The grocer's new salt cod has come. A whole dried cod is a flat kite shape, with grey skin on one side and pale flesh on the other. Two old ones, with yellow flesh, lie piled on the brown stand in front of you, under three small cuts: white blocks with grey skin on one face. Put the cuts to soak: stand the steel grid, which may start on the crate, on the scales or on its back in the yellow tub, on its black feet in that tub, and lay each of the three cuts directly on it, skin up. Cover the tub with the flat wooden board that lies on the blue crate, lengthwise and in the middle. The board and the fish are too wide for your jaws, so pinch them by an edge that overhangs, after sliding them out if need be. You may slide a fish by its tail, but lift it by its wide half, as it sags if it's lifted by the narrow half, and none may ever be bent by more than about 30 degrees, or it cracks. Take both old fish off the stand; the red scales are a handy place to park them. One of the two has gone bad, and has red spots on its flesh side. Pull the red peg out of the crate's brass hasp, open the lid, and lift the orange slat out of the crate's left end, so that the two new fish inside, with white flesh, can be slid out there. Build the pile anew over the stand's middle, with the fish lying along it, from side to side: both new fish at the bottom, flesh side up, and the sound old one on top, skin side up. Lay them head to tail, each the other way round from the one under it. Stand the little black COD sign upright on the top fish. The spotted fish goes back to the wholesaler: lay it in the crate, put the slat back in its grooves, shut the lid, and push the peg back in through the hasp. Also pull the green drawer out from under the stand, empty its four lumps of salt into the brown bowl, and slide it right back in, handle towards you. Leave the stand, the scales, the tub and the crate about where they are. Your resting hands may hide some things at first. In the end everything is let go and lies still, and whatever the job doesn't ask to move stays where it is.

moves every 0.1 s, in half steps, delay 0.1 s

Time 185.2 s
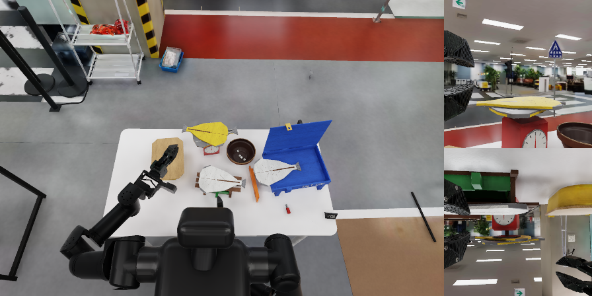C560 R506820363491500600500400500025e562783246 L452785416550500586500600500025e379763286

R565496511502522500500
R569498511500524502500
R571500510500526502500
R567498509500524500500e496504511
R567500509500524500500e501506516
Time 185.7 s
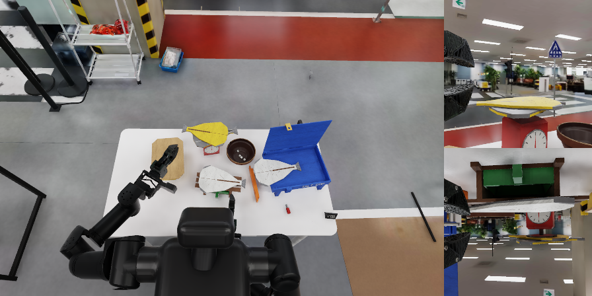C560 R524820365513500599501400500025e560783245 L452785416550500586500600500025e379763286

R566494513502522500500
R564494512500522500500
R568494513500524500500
R568498513500524500500
R565498511502522500500e501508526
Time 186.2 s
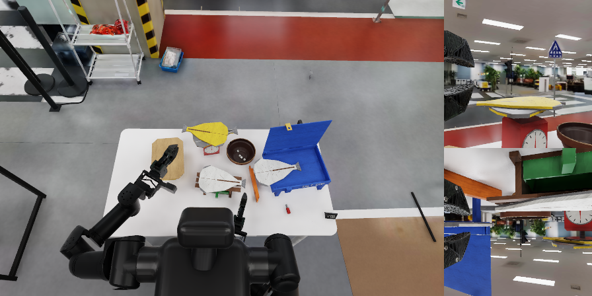C560 R541820368532500595500400501025e559784248 L452785416550500586500600500025e379763286

R540498506502514500500e509508527
R526492509502510500500
R526496507500510500500
R530496508500510500500
R526498507500510500500
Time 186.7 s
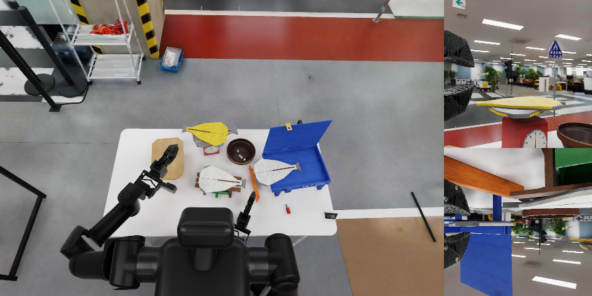C560 R550819369542500591500400501025e558785252 L452785416550500586500600500025e379763286

R521498504502508502500
R517500505500506502500e507504515
R517500503500506500500e509504516
R512492508
R511496506502504500500
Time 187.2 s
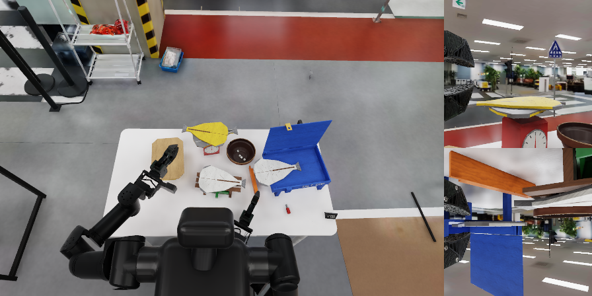C560 R555819369547500588500400500025e559786254 L452785416550500586500600500025e379763286

R513498504
R509498502
hold
hold
hold
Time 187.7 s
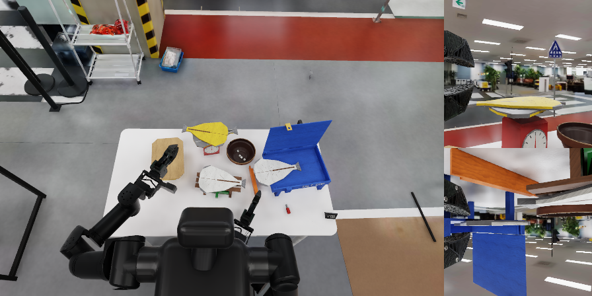C560 R556819370549500587500400500025e559786255 L452785416550500586500600500025e379763286

R504500511500502500500
R509502523
R515502534
R518502539
R522500540
R522498538
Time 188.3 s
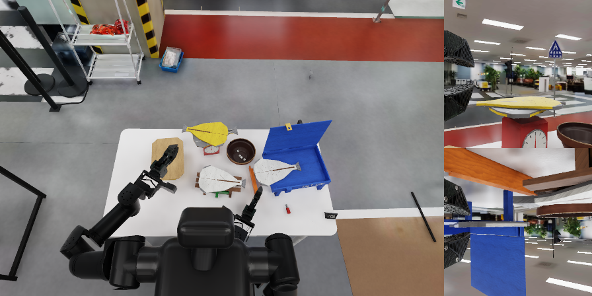C560 R559820376549500587500400500025e559787259 L452785416550500586500600500025e379763286

R515498526
R509498515
R503502505500502500474e507500515
R502500502500502500474e505500513
R496496503502500498482
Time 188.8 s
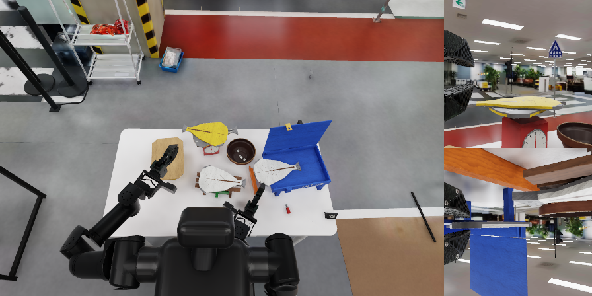C560 R562820380551500586500400500009e561787263 L452785416550500586500600500025e379763286

R496502501500498500492
R496502501500498500492
R500500500500500500492
R500476500
R500452500
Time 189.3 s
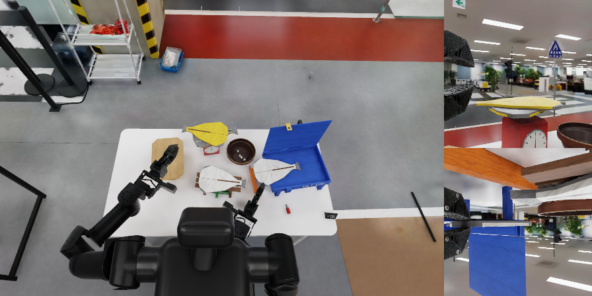C560 R562819380550500586500400500009e562787263 L452785416550500586500600500025e379763286

R498434502
R497432505
R497458505
R497482505e499500496
R500496500e492500491
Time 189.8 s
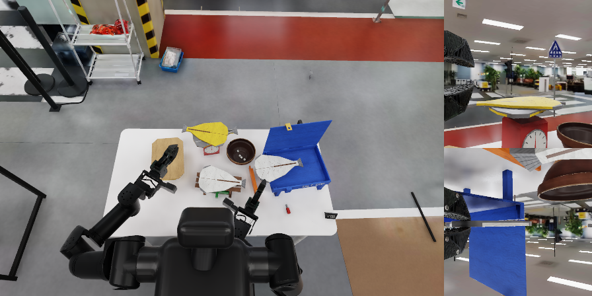C560 R561808381550500587500400500009e566786265 L452785416550500586500600500025e379763286

hold
hold
R500496502
R500496502
R500496502
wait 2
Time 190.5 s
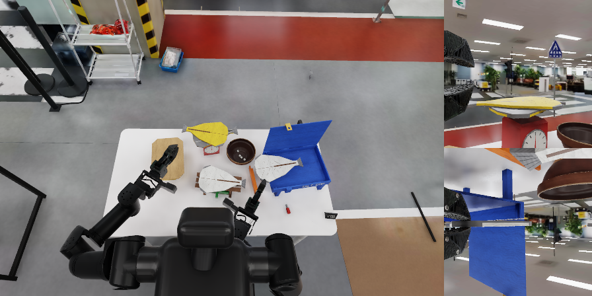C560 R562808381550500587500400500009e567786264 L452785416550500586500600500025e378763286

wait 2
R490496492498490502492 L511502484497508496500
R478492482498482502492 L522504467495516495500
R467488468498472502492 L531508451493526495500
R460488463497464505492e567464438 L537508442493530493500
R476492472496476503492e545472450 L521508461495520497500
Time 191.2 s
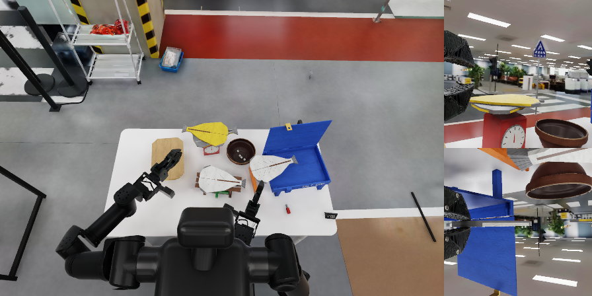C560 R554805377533501594503400500009e575782258 L459786406564501577505600495025e376760286

R482494469496478503492 L523508461495520497500
R467486468497470505492 L533506449493528493500
R478490472496478501492 L523506463495520495500
R478488474498476500492 L522506465495518497500
R463488469497468505492 L533508449493528495500
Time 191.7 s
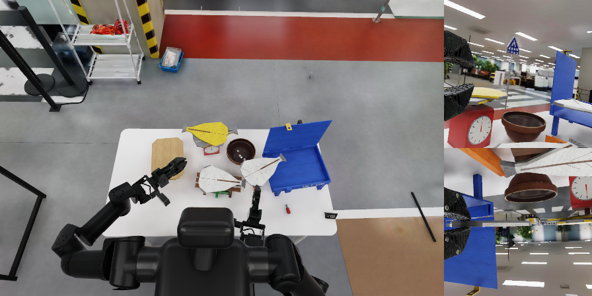C560 R548802370513504599505400503009e589773251 L466788395578501563507599489025e374757287

R477490476496476503492 L523506463495520497500
R480490482498476502492 L520506466495518497500
R473488479499470504492 L534506446491528496500
R482490483498478500492 L524506465493520495500
R484490489496476501492 L524504467495520497500
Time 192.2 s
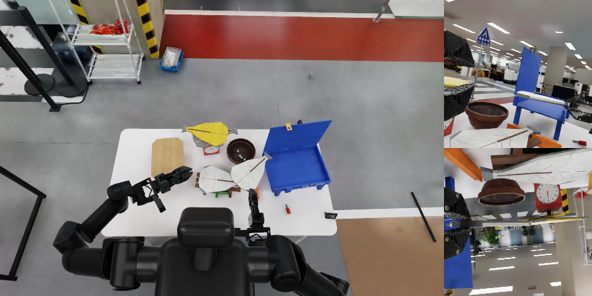C560 R541800365490506599507400506009e603761251 L473789384589501545508598482025e375757290

R476492491495468503492 L535508448491528496500
R487490494500478500492 L525506462493520497500
R488492500500478500492 L524504465494520499500
R480496500495468505492 L533506449491528498500
R491494504498476500492 L526504464493520497500
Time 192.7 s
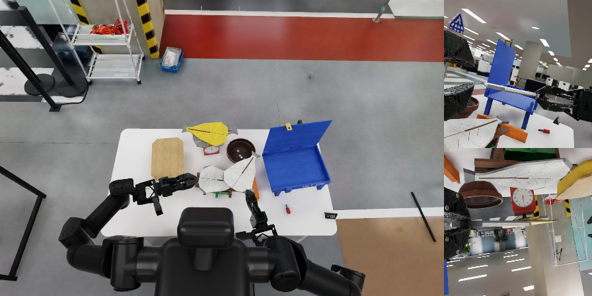C560 R535798364465508593510401512009e613750257 L480791371597501523505596473025e378759295

R494494509500476498492 L526506466493520497500
R484500513496470503492 L535506448491528498500
R495494517500478500492 L528504464493520497500
R496494519498476500492 L508502490498506498500
R487498519495468503492
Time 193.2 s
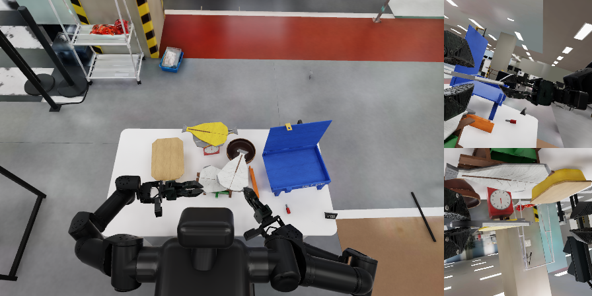C560 R532797366448509585509402516009e619741266 L486792362600500508502595468025e382761301

R494496530496464501492
R494496530496464503492
R494494532496464503492
R493494534496466503492
R491492536497466505492
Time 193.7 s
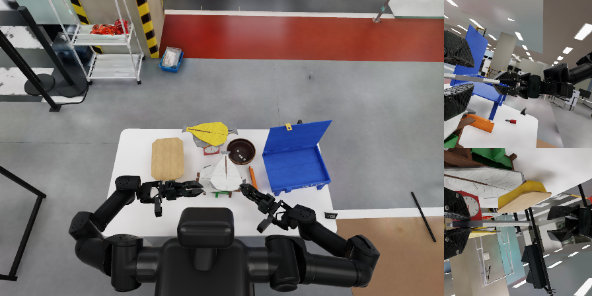C560 R527797370420511559505403525009e619742276 L486792362600500508503595468025e382761301

R488494533497466505492
R491492535497470505492
R492492530496474503492
R491494526496478503492
R495494517498490502492
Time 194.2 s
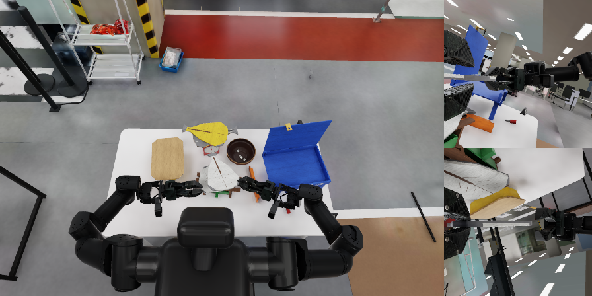C560 R525797375407511536500404529009e612752288 L486792362600500508503595468025e382761301

R495496515498490502492
R492500510496484503492
R489496518496482503492
R489494518498482502492
R494494513500490502492
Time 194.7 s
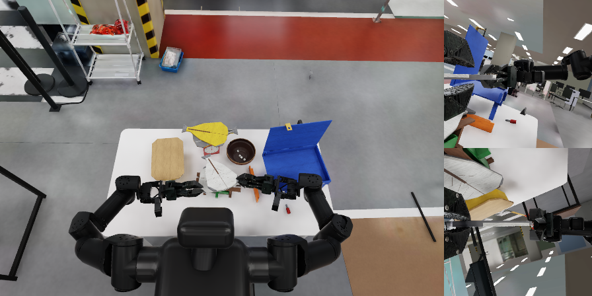C560 R523797377403510520496405531009e605756301 L486792362600500508503595468025e382761301

R496494511
hold
hold
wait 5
L513500502502498502500
L527500503
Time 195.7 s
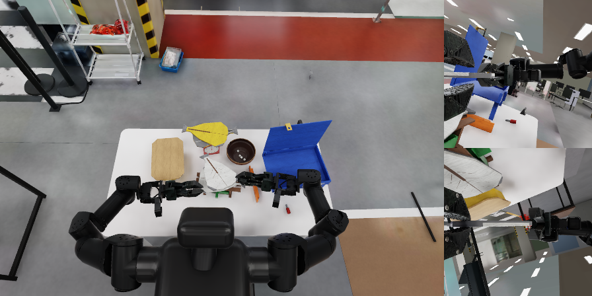C560 R523796378402509520497405531009e602756305 L486792363600500508502595468025e382761301

L536498499504500501500
L536498499
L530498498502498502500
L524500499
L520498496
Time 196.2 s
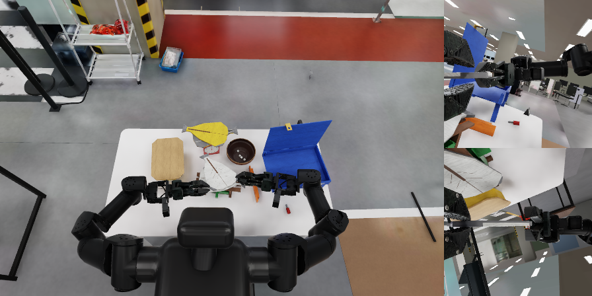C560 R523796378402509520497405531009e602756305 L494792363599502510501596471025e384763301

L516498499
L516500499
L516500501
L512498500
L508498500
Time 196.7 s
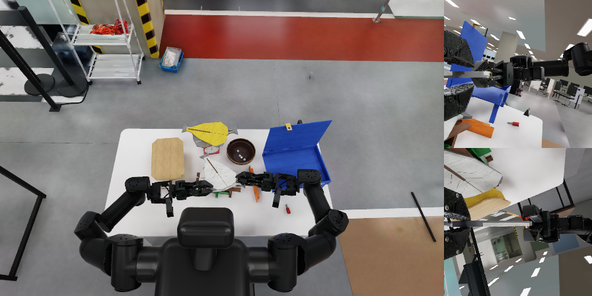C560 R523796378402509520497405531009e602756305 L498792363599502510501596471025e386765301

L508498500
L506500501500500500475
L502498500500500498475
L500498500500500500482
L500502500500500500492
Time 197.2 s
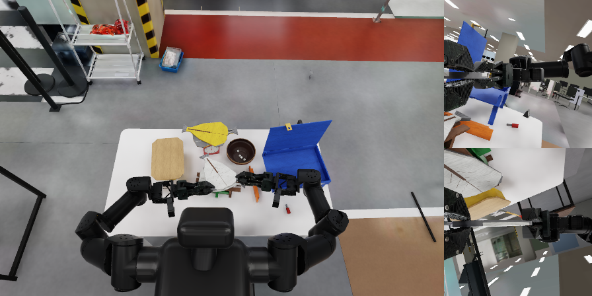C560 R523796379402509520497405531009e602756305 L499792364599501510502596470009e386765301

L500500500500500500492
L500500500500500500492
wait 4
R500500500500500500518
R500500500500500500518
R500500500500500500515
R500500500500500500507
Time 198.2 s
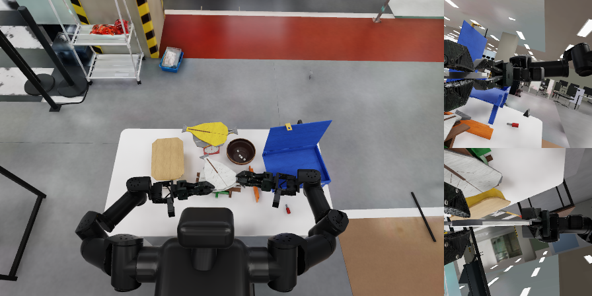C560 R523796379402509520497405531021e602756305 L499792364599501510502596470009e386765301

hold
hold
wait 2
R529498494
R559494488
R580494492
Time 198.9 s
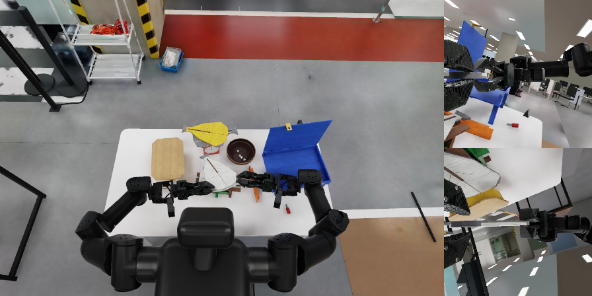C560 R527795376402509518498405531025e603755305 L499792364599501510502596470009e386765301

R580494492509506504500 L506506501502494502492
R578494491516510509500 L513512502504488501492
R569496488516510509500e526480478 L514514499504488501492
R564496485516516507500e538474458 L521522502507480503492
R563504477515520505500 L528530507509470502492
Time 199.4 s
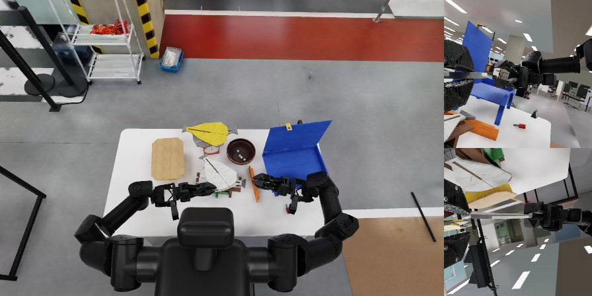C560 R544793375403499526506402520025e608751300 L501795365598502519503597474009e386767297

R550510474506528501500 L534534497509466502492
R533508479497534495500 L536534497509466502492
R531504482494534491500 L536532497509466502492
R533502483496532491500 L535534499509466502492
R536498489502532489500 L536534497507468503492
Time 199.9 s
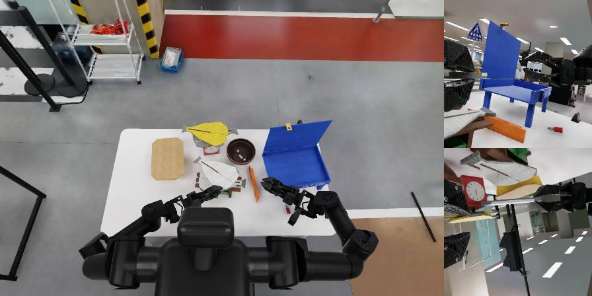C560 R554792374415498553510401513025e618741282 L509804367587502548505599485009e391775282

R537496491506532489500 L536534497507468505492
R537494493506530489500 L536534499507466505492
R538496495506530489500 L536536499505466505492
R540496496508530488500 L536540499505466507492
R538496495508530488500 L535542499505466507492
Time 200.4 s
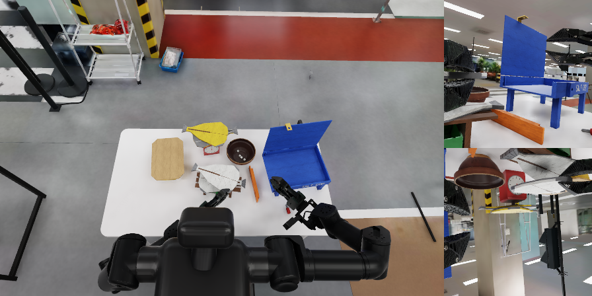C560 R567789376438499578503400501025e624720279 L517812369566501575503600496009e410785269

R519500494503516493500 L534550497505470505492
R500504492 L531558500504472507492
R500502498 L518556498501484506492
L509544496
L498528500498500502518
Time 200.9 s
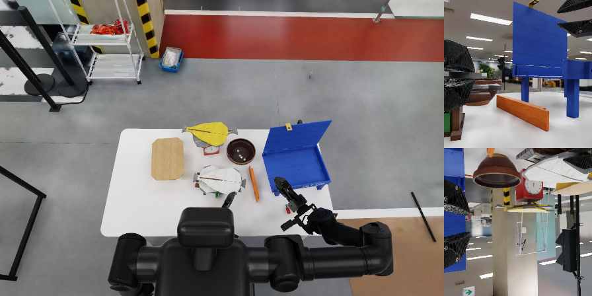C560 R569788375444499583500400499025e624715280 L523823369551500586500600500009e429790264

L500508502500500502518e496502513
L500500502500500500515e496500511
L502502500500500500506
hold
hold
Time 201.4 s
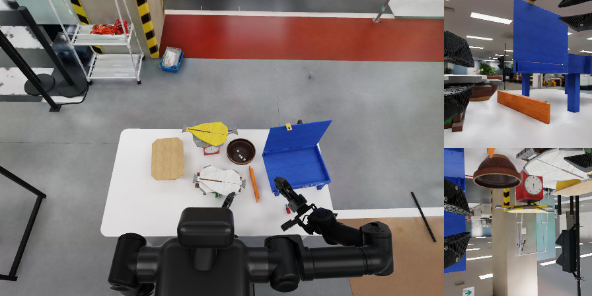C560 R569789375444500583500400500025e624715280 L523824369551501586500600499025e428790265

hold
hold
L483502475
L472500453
L471502447
L482486461e466492484
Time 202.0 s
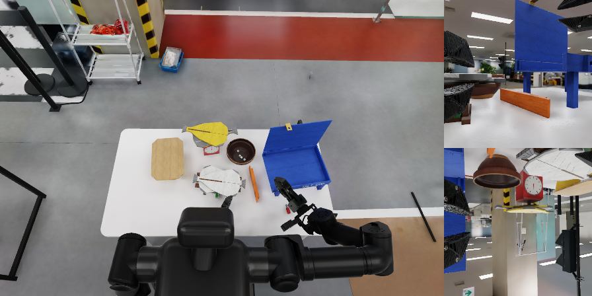C560 R569789375444500583500400500025e624715280 L519825363551501586499600499025e424789261

L487476476e468494494
L495472483
L495476487
L495484487
L496486489
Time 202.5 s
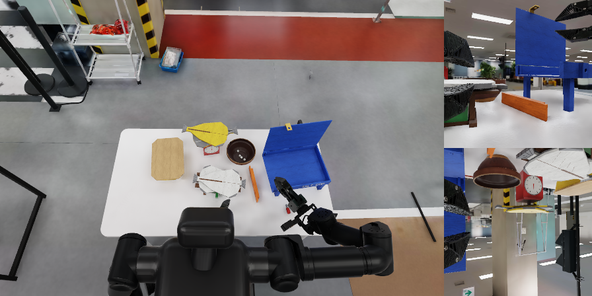C560 R569789375444500583500400500025e624715280 L516820358551501586499600499025e419787258

L496486491
L496486491
L496486491
L496490493
L499494496
